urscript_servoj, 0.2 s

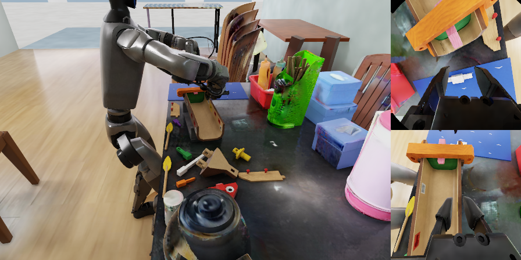R joints -58 -75 63 -6 46 17 44, 270 -112 116, 12 66 -74, 98 -20 -2, 20. L joints -65 53 -61 11 4 -6 -71, 285 92 101, -3 -32 -95, -76 62 -18, 48. Camera -124 -886 519, 33 78 -54, 92 -39 0
servoj([-1.0173, -1.3093, 1.1049, -0.1055, 0.8073, 0.3015, 0.7705]) # right
rq_move(193) # right
servoj([-1.1397, 0.9243, -1.0650, 0.1928, 0.0632, -0.0998, -1.2419]) # left
rq_move(107) # left

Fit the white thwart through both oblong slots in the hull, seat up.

servoj([-1.0194, -1.3156, 1.0992, -0.1050, 0.8129, 0.2980, 0.7721]) # right
rq_move(191) # right
servoj([-1.1587, 0.9262, -1.1082, 0.2292, 0.2053, -0.2562, -1.1758]) # left
